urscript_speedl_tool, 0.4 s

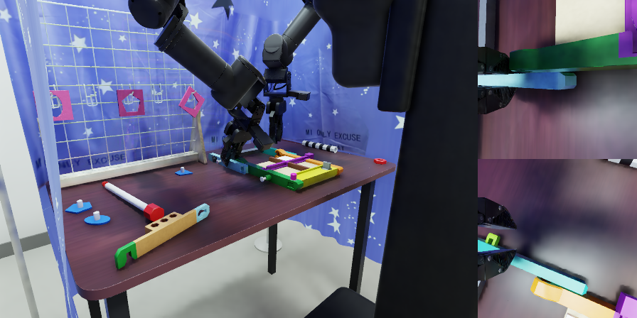R 146 224 1071, 3 99 10, -52 10 -85, 29. L -38 260 894, -29 86 41, -79 3 -61, 16. Camera 281, 0 27 96, 100 1 0

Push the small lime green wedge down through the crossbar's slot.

speedl(in_tool([-0.077, -0.185, 0.025, 0.66, 0.08, -1.83]), a=5) # right
rq_move(185) # right
speedl(in_tool([0.000, 0.000, 0.000, 0.00, 0.00, 0.00]), a=5) # left
rq_move(255) # left
